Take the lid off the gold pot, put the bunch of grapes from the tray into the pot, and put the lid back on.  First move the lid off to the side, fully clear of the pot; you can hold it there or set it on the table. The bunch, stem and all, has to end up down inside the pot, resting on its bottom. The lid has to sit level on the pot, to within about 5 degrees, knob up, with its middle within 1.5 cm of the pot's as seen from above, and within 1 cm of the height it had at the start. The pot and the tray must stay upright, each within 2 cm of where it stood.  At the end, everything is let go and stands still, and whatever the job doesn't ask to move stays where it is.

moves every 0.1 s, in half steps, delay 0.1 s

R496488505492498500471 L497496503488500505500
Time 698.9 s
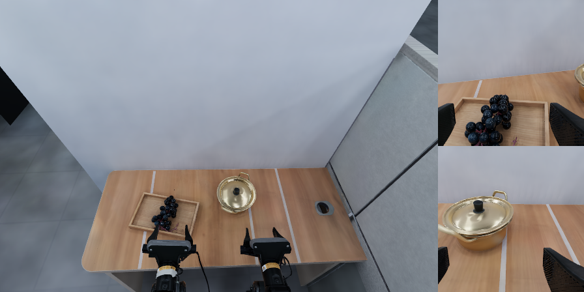C549 R541702330495535594600501505092 L464694329494524597599511503092

R493476510482496499471 L493494504477500508500
R487462517471494498483 L489488509465498513500
R483454522467492499500 L486484511461500513500
R481456528463492497500 L487486515456500514500
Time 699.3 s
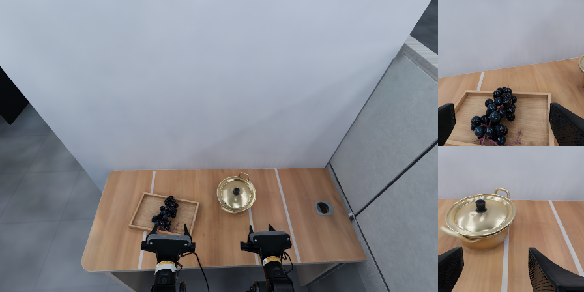C549 R539697332493546589600501507063 L463693330492539592599516502092

R480460532462492495500 L485488516454502515500
R480466538460492494500 L486492521454504515500
R485472544460494494500 L485494523454506514500
R485478550459494492500 L484498526453508511500
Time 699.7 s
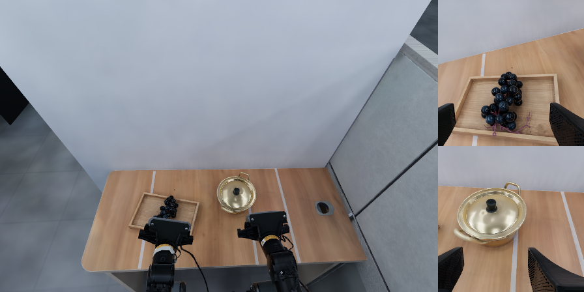C549 R535690338489564576599502512063 L460692333488560579596526495092

R480484553459492492500 L485500529452508507500
R479492558461492492500 L488504532453510505500
R476498560461492492500 L486506533453508503500
R473506563461492492500 L485512535454510501500
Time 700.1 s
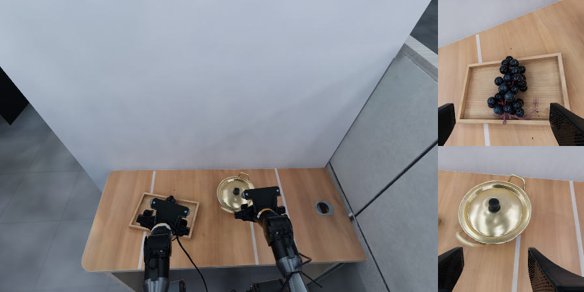C549 R532687347490579560599501515063 L458693338488578561595528483092

R471512562461492492500 L485516535452510500500
R471522564459492492500 L485520537452512498500
R472524559461492492500 L485522535455512497500
R480520540473494494500 L489518524468508497500
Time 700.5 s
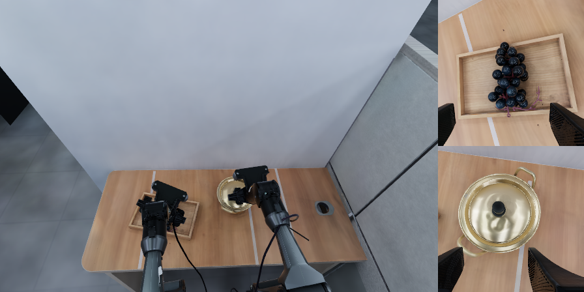C549 R528690358491591541598501519063 L454696344490592538593522470092

R480524532476494495500 L492518519475508495500
R481524528479494494500 L493516517476506495500
R483524528479496494500 L494516519476506495500
R487522523483496495500 L495514515479506494500
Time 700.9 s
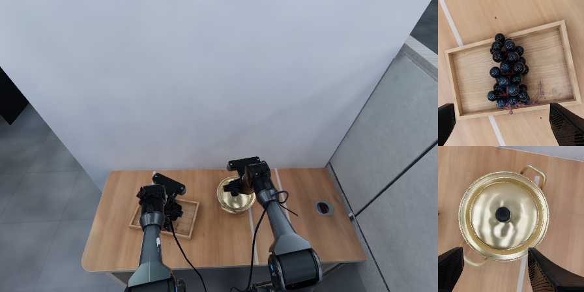C549 R525693364493595530598501521063 L453699347493596526592517463092

R492516514487498496500 L497510510485504495500
R493512510488498497500 L498510508487502496500
R493512510490498497500 L500508508488502497500
R494514513490498497500 L500508508488502497500
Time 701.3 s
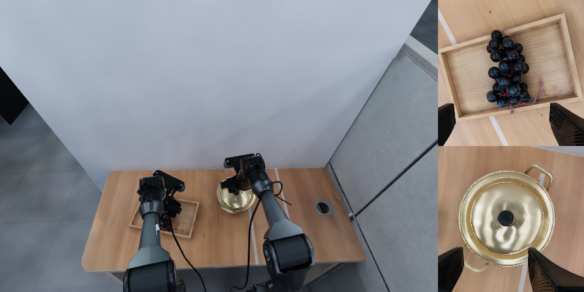C549 R523695366494597524598501522063 L452701348494598519591513460092

R494514513488498497500 L498508508488502497500
R494514513488498497500 L498508508488504497500
R493512508490498497500 L498508506488502497500
R497508503492498498500 L499504504493502496500
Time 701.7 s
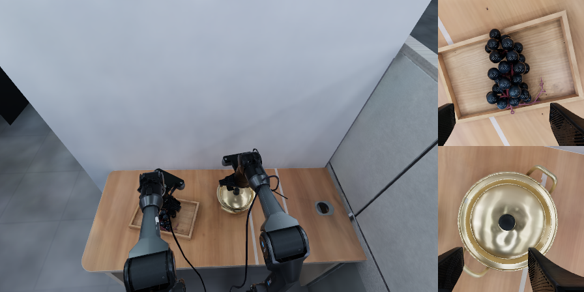C549 R522697368494598520597501523063 L451702350495599514590510458092

R498506499
R500504500
R500504500
R500504500
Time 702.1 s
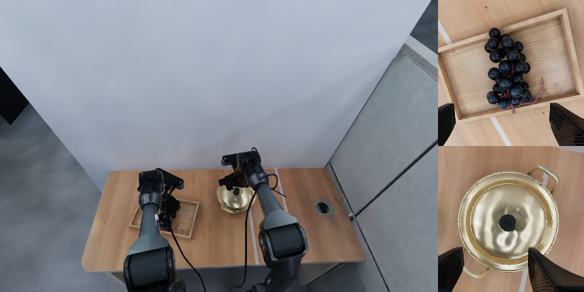C549 R522697368495598519597501523063 L451702350496599513590509458092

hold
hold
hold
hold
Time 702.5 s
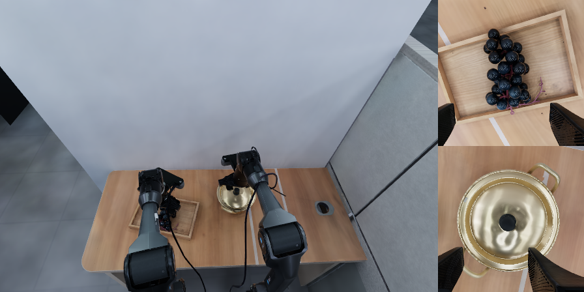C549 R522697368495598518597501523063 L451702350497599512590508458092

hold
R503528511500502500488
R504554520500504500488
R505552518500504500493
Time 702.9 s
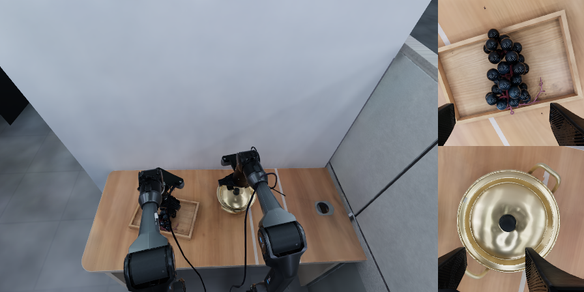C549 R522700369495598518597501523052 L451702350497599512590508458092

R505554518
R507550519
R509550519
R509546517502504501500
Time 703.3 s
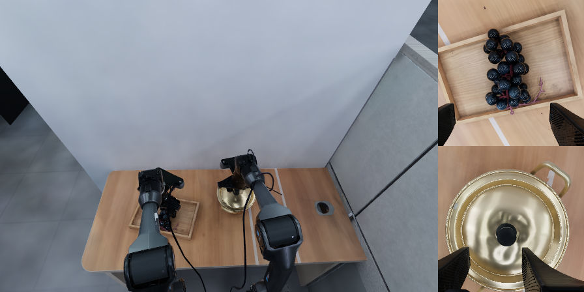C549 R522708372495598517597501523051 L451702350497599512590508458092

R509538513
R507532511
R506528508
R507524506
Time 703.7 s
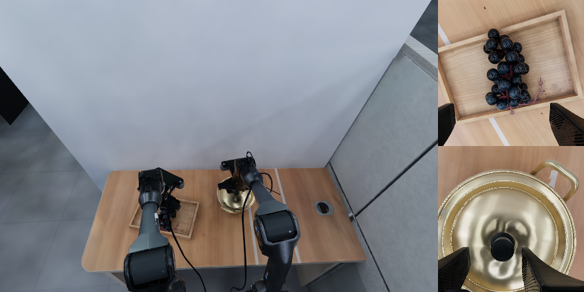C549 R522713374495598517597501522051 L451702350497599512590508458092

R507524506
R507522506
R507522506
R507516504
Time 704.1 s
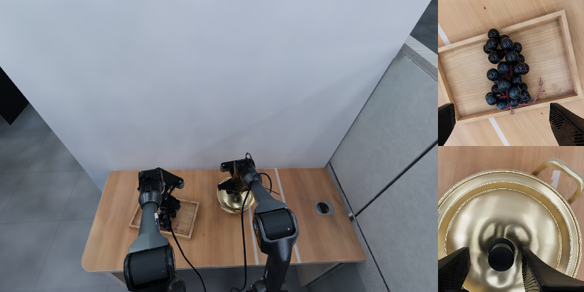C549 R522716374495598517597501522051 L451702350497599512590508458092

R508512502
R506508500
R506506500
R506506500
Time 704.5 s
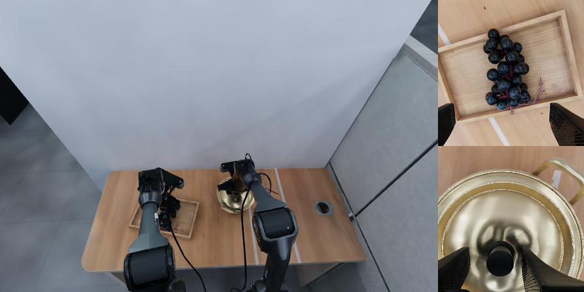C549 R522717375495598517597501522051 L451702350497599512590508458092

R506506500
R506504500
R504502501
hold
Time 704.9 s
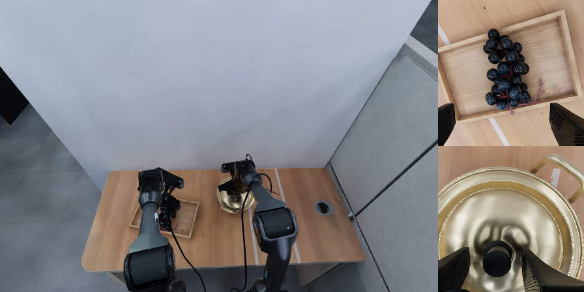C549 R523718375495598518598501521051 L451702350497599512590508458092

hold
hold
R500500500500502500460
R500500500500502500460
R500500500500502500465
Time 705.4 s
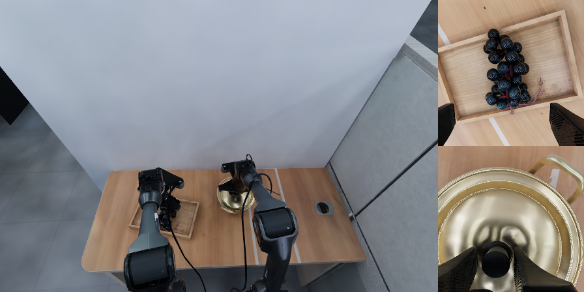C549 R523718375495598518598501521023 L451702350497599512590508458092

R499500498500500500478
R501500498500500500478
R500500500500500500479
R501470498 L501512502496504501500
R501440498 L500524506494510500500
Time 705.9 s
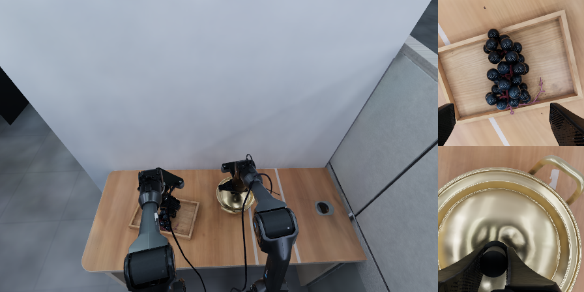C549 R523718375495598518598501521023 L451703350497599512590508458092

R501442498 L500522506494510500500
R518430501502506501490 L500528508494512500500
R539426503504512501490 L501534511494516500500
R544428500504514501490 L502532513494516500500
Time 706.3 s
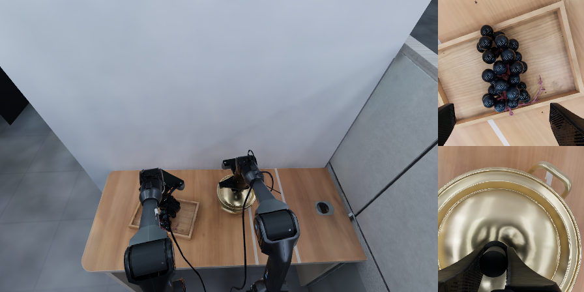C549 R525710374496599516598501519023 L451708350498600506588504452092

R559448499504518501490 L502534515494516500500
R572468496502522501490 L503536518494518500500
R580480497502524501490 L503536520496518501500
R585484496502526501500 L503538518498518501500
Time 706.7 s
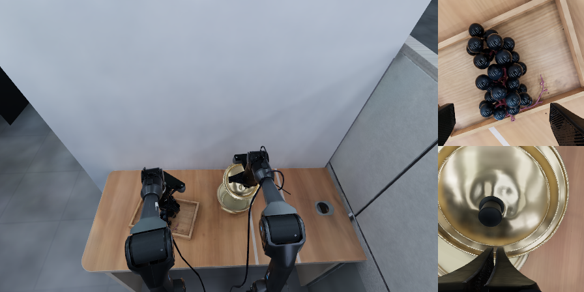C549 R536705375498598518600501507000 L451714351500600500583500445092

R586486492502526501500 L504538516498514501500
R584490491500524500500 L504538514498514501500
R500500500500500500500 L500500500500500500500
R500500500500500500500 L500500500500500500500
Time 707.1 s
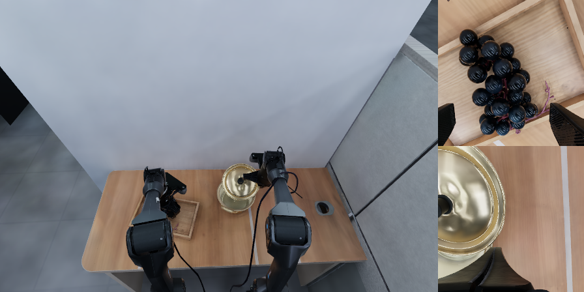C549 R549704374500598518600501494000 L451718353500600498580499440092

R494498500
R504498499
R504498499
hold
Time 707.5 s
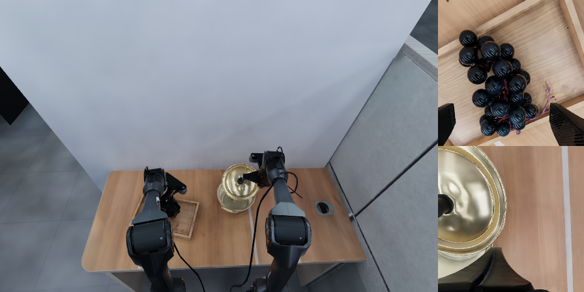C549 R547704374500598518600501496000 L451718353500600498580499440092

hold
R502498501500500500540
R502498501500500500540
R502498501500500500540
R500498500500500500525
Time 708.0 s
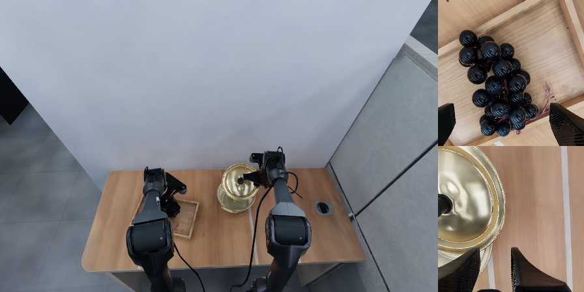C549 R547704374500598518600501496045 L451718353500600498580499440092

R500498500500500500511
hold
hold
hold
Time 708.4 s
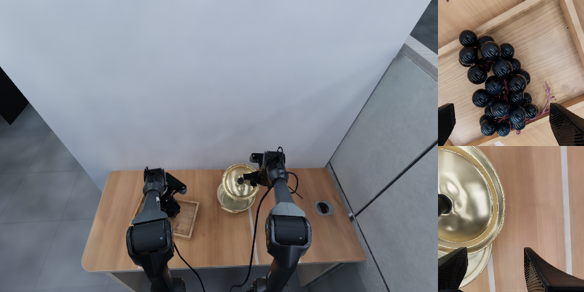C549 R547704374500598518600501495055 L451718353500600498580499440092

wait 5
R481502509509496497495
R462504516517490491495
R441508524527484485500
R429506529534482483500
R426506532539480482500
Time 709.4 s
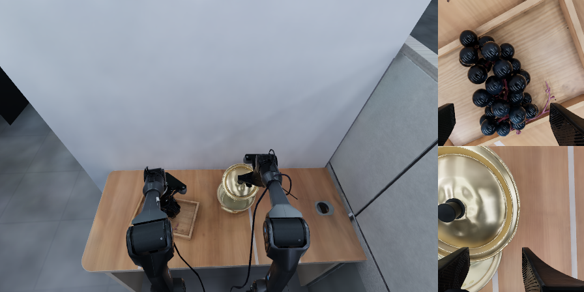C549 R540706377504596528600495502051 L451718353500600498580499441092

R428504533539482482500
R451500525529486488500
R467510526521490492500
R479520527516494494500
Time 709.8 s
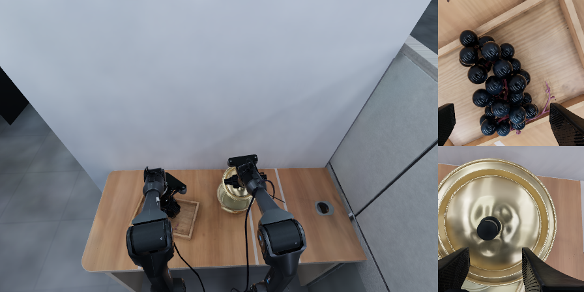C549 R530707381508590543599486509051 L451718353500600498580499441092

R482526526514494496500
R487524517507496496500
R490526512503496497500
R495526511
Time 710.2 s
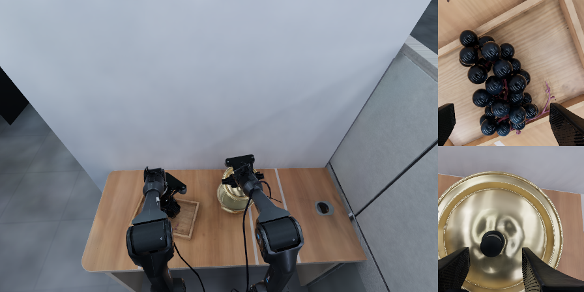C549 R529710385510587548598484509051 L451718353500600498580499441092

R497526512
R497526510
R495524509
R497524510
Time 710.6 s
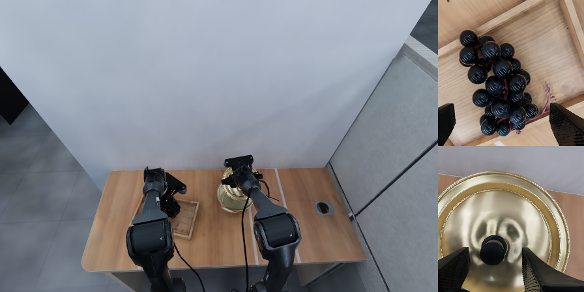C549 R529713387510587548598483509051 L451718353500600498580499441092

R497524510
R498518506
R499512504
R499508502
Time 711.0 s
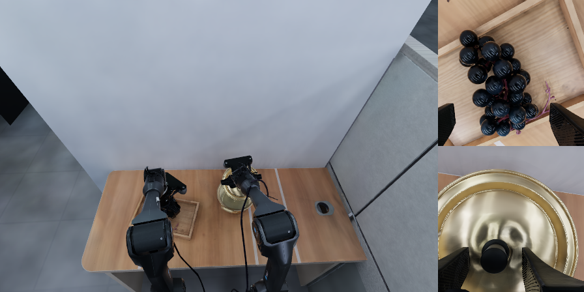C549 R528715387510587548598483510051 L451718353500600498580499441092

R501508502
R501508502
R499508502
R500506500
R501506498
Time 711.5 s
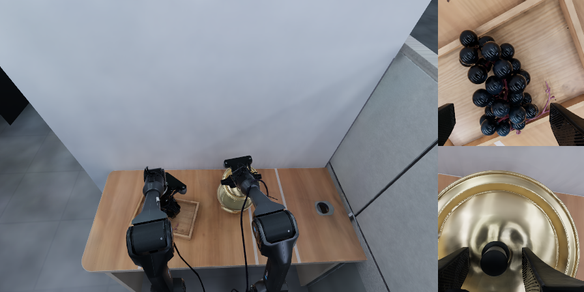C549 R528716388510587549598483510051 L451718353500600498580499441092

R501504498
hold
hold
hold
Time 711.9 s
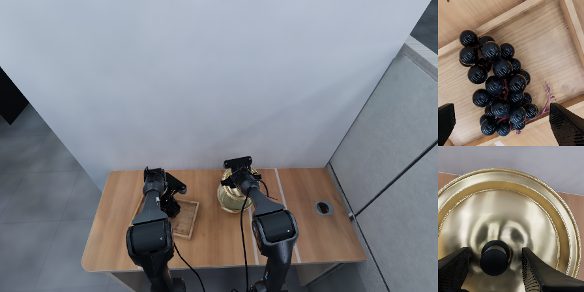C549 R529716388510587549598483511051 L451718353500600498580499441092

R500500500500500500460
R500500500500500500460
R500500500500500500464
R500500500500500500478
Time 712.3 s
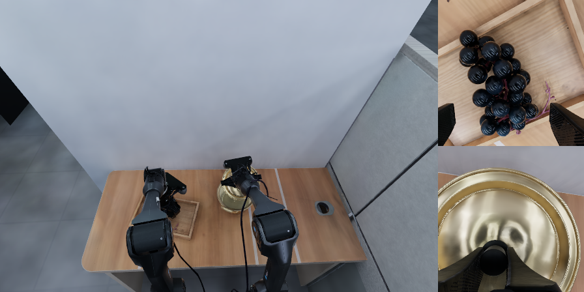C549 R529716388510587549598483510023 L451718353500600498580499441092

R500500500500500500478
R500500500500500500478
R501470498 L500508500
R502440499 L500516500
R502432499 L500518500
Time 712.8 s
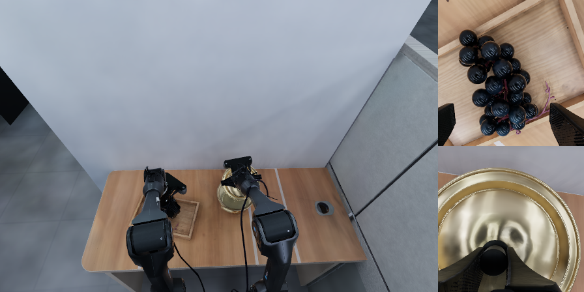C549 R529715387510587547598483510023 L452719353500600498580499441092

R525430493498508506490 L501522502
R548438485495514509490 L501526504500502500500
R563446477493518510490 L501530504
R571458473493520510490 L501530502
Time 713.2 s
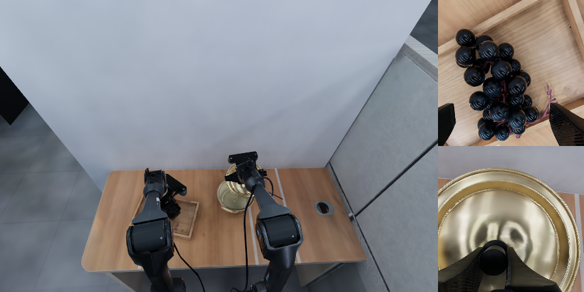C549 R536707386511589544599486504023 L451721353500600499580499441092

R573470472493522510490 L501530502
R577478473492522512490 L501530502500504500500
R554480480495516509490 L501524502
R554480480495516509490 L501524502
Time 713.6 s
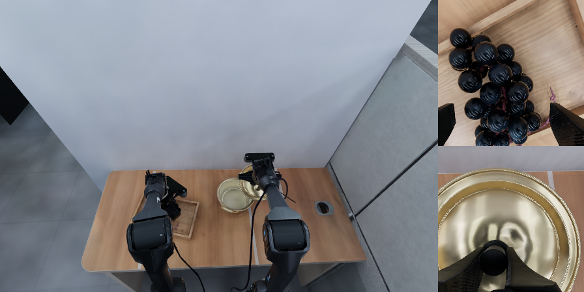C549 R549706381512592537599490491023 L451724353500600499580500441092

R559478478495518509490 L503526503
R572476475495520511490 L503528503
R554478480497514510490 L503524503
R554478480497514510490 L501524502498504499500
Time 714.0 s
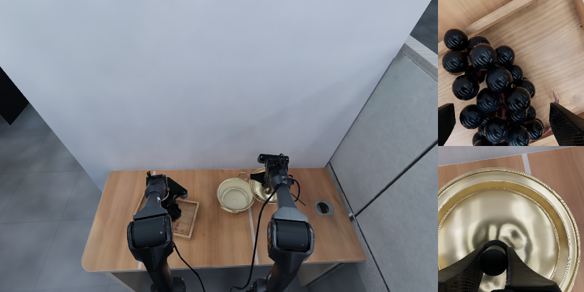C549 R560706377512594531598494481023 L452727353500600499580500440092

R553480482495516509490 L501524502
R556480481495516509490 L502524501
R549484483495514509490 L502522501
R531490488496508507490 L502518501499506502500
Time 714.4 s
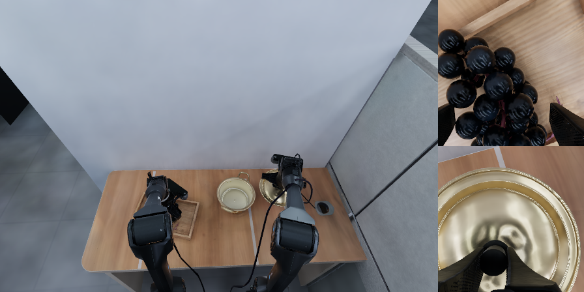C549 R570704374511596527596497471023 L452729354500600499580499440092

R521492492496506507490 L502516501
R518492495498504506490 L502516501
R518490495498504506490 L500516500
R516490496499504504490 L500516500
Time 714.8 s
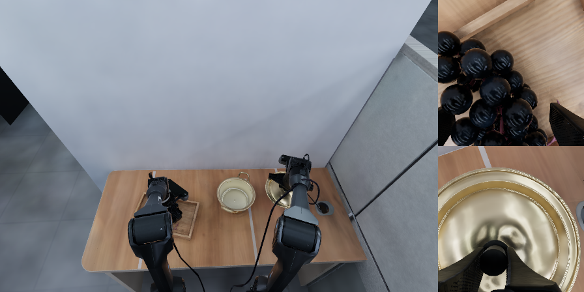C549 R574704372510596524594498467023 L452731354500600500580500439092

R511490497499504504490 L500514500
R511490497499504504490 L500514500
R511490497498504506490 L500514500
R511490497498504506490 L500514500
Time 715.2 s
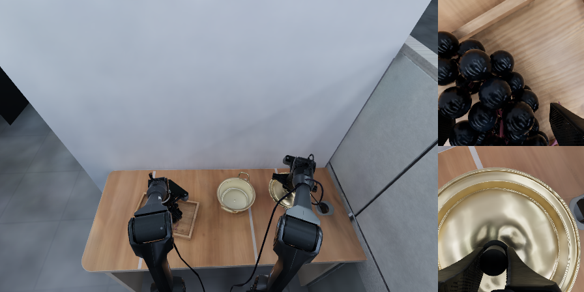C549 R577704371510597522593499464023 L452731354500600500580500439092

R504492499 L500512500
R499492502 L500512500
R495492503 L500510500
R494490505 L500510500
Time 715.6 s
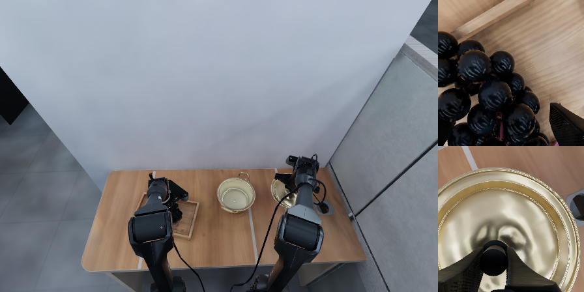C549 R579704370510597521593499462023 L452732354500600499579500439092

R494490505 L501508498
R494490505 L501504498
R495492503
R498496501
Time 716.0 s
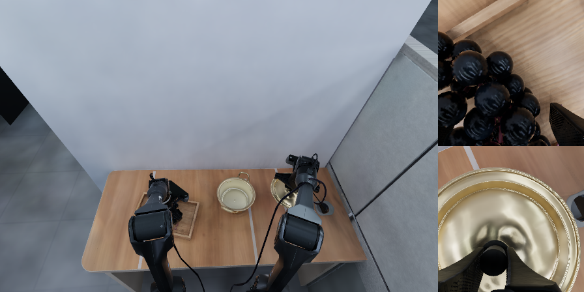C549 R578703371509597522593500463023 L452733354499600499579500438092

hold
hold
hold
L500500500500500500460
